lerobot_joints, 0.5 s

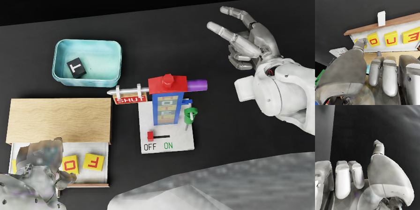R joints 70 -43 -6 77 1 -30 19, 573 -141 182, 55 84 -5, -64 46 61, 95, tips -62 -45 198, -63 -160 196, -24 -79 96, -4 -83 91, 16 -88 80. L joints 114 -30 -80 111 -57 -45 -39, 344 246 60, -3 -1 -100, 94 35 -3, 53, tips -50 64 199, -49 127 200, -25 76 99, -5 79 94, 14 82 84. Camera 191 54 871, 31 -5 -95, -17 -99 0
{"right_j1.pos": 69.7, "right_j2.pos": -43.2, "right_j3.pos": -6.2, "right_j4.pos": 77.1, "right_j5.pos": 0.7, "right_j6.pos": -29.9, "right_j7.pos": 19.4, "right_grip.pos": 100, "right_thumb_x.pos": -61.8, "right_thumb_y.pos": -45.1, "right_thumb_z.pos": 198.3, "right_index_x.pos": -63.3, "right_index_y.pos": -160.0, "right_index_z.pos": 196.1, "right_middle_x.pos": -23.9, "right_middle_y.pos": -78.6, "right_middle_z.pos": 96.0, "right_ring_x.pos": -4.3, "right_ring_y.pos": -82.7, "right_ring_z.pos": 90.7, "right_little_x.pos": 16.3, "right_little_y.pos": -88.2, "right_little_z.pos": 79.6, "left_j1.pos": 114.4, "left_j2.pos": -29.6, "left_j3.pos": -79.8, "left_j4.pos": 111.2, "left_j5.pos": -57.4, "left_j6.pos": -45.2, "left_j7.pos": -39.5, "left_grip.pos": 56, "left_thumb_x.pos": -49.6, "left_thumb_y.pos": 63.8, "left_thumb_z.pos": 199.5, "left_index_x.pos": -48.6, "left_index_y.pos": 126.9, "left_index_z.pos": 199.6, "left_middle_x.pos": -24.8, "left_middle_y.pos": 76.2, "left_middle_z.pos": 99.3, "left_ring_x.pos": -4.7, "left_ring_y.pos": 78.6, "left_ring_z.pos": 94.0, "left_little_x.pos": 14.1, "left_little_y.pos": 82.2, "left_little_z.pos": 84.5}

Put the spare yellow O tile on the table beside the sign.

{"right_j1.pos": 69.7, "right_j2.pos": -43.2, "right_j3.pos": -6.2, "right_j4.pos": 77.1, "right_j5.pos": 0.7, "right_j6.pos": -29.9, "right_j7.pos": 19.4, "right_grip.pos": 100, "right_thumb_x.pos": -61.8, "right_thumb_y.pos": -45.1, "right_thumb_z.pos": 198.3, "right_index_x.pos": -63.3, "right_index_y.pos": -160.0, "right_index_z.pos": 196.1, "right_middle_x.pos": -23.9, "right_middle_y.pos": -78.6, "right_middle_z.pos": 96.0, "right_ring_x.pos": -4.3, "right_ring_y.pos": -82.7, "right_ring_z.pos": 90.7, "right_little_x.pos": 16.3, "right_little_y.pos": -88.2, "right_little_z.pos": 79.6, "left_j1.pos": 113.7, "left_j2.pos": -27.5, "left_j3.pos": -81.6, "left_j4.pos": 110.1, "left_j5.pos": -55.4, "left_j6.pos": -46.8, "left_j7.pos": -36.8, "left_grip.pos": 59, "left_thumb_x.pos": -49.6, "left_thumb_y.pos": 64.0, "left_thumb_z.pos": 199.5, "left_index_x.pos": -48.5, "left_index_y.pos": 126.6, "left_index_z.pos": 199.6, "left_middle_x.pos": -24.8, "left_middle_y.pos": 76.2, "left_middle_z.pos": 99.3, "left_ring_x.pos": -4.7, "left_ring_y.pos": 78.6, "left_ring_z.pos": 94.0, "left_little_x.pos": 14.1, "left_little_y.pos": 82.2, "left_little_z.pos": 84.5}
